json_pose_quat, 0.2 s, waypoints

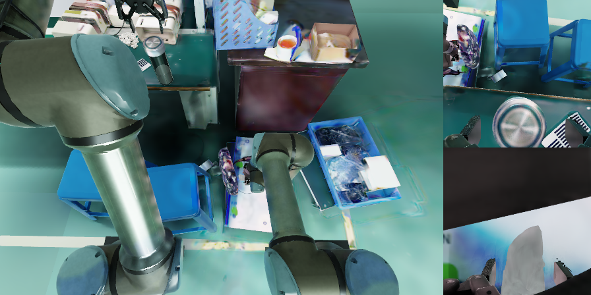R 465 -133 143, -2 13 -99, -100 -5 1, 64. L 715 267 1035, -18 3 -98, -9 99 4, 88. Camera 71 7 1531, 40 1 -91, 1 -100 -1
{"right": {"position": [0.465, -0.133, 0.143], "rotation": [0.043, -0.722, 0.689, 0.053], "gripper": 0.064}, "left": {"position": [0.715, 0.267, 1.035], "rotation": [0.087, 0.049, -0.995, -0.018], "gripper": 0.088}}

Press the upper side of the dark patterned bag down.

{"right": {"position": [0.469, -0.138, 0.179], "rotation": [0.044, -0.722, 0.689, 0.052]}, "left": {"position": [0.715, 0.267, 1.034], "rotation": [0.088, 0.049, -0.995, -0.018]}}
